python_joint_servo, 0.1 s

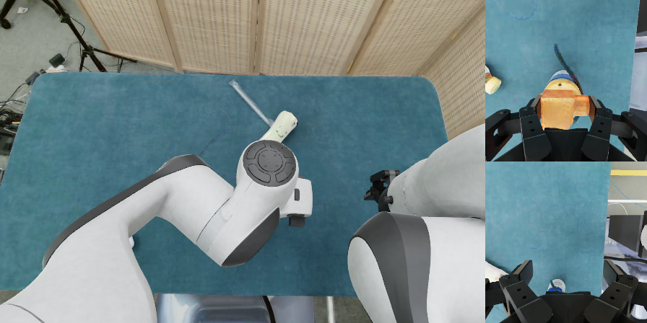R joints -1 -42 0 -154 -1 113 44, 329 -256 317, 1 -2 -100, -100 -1 -1, 85. L joints -13 -3 -26 -141 -2 139 9, 366 -51 180, 0 0 -100, -100 4 0, 53. Camera 228 -19 855, 37 1 -93, 3 -100 0
right.servo_j([-0.017, -0.726, 0.007, -2.688, -0.013, 1.972, 0.766])
right.gripper.move(0.085)
left.servo_j([-0.230, -0.046, -0.460, -2.460, -0.033, 2.420, 0.164])
left.gripper.move(0.053)

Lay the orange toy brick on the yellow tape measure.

left.servo_j([-0.229, -0.032, -0.461, -2.466, -0.023, 2.441, 0.155])
left.gripper.move(0.014)
